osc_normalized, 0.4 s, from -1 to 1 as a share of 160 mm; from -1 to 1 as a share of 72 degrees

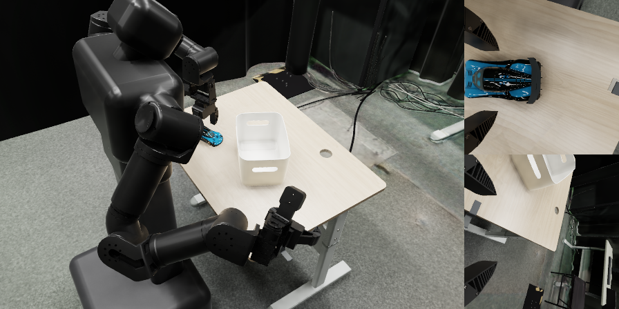R 268 -436 199, 75 33 -57, 39 -92 -2, 94. L 313 205 25, 1 -4 -100, 93 37 -1, 90. Camera -238 -900 1099, 37 61 -70, 85 -52 0

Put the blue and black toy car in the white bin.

[0.000, 0.000, 0.000, 0.000, 0.000, 0.000, -1.00, -0.006, -0.001, -0.062, -0.002, -0.005, -0.003, 0.09]
